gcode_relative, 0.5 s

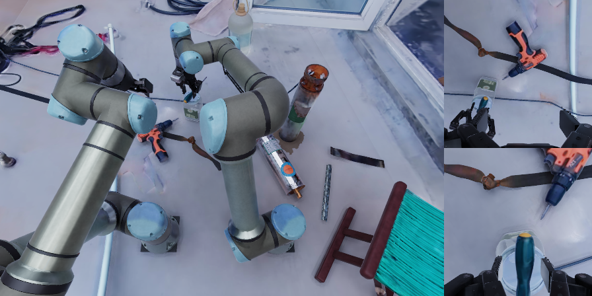R 601 142 185, 0 0 -100, 43 90 0, 50. L 373 287 408, 45 1 -89, 1 100 1, 87. Camera -186 2 964, 53 -2 -85, 0 -100 2

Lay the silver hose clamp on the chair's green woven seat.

T1 G91 G1 X-56.4 Y-108.2 Z19.4 A-0.4 B-0.6 C-5.1 S50.9
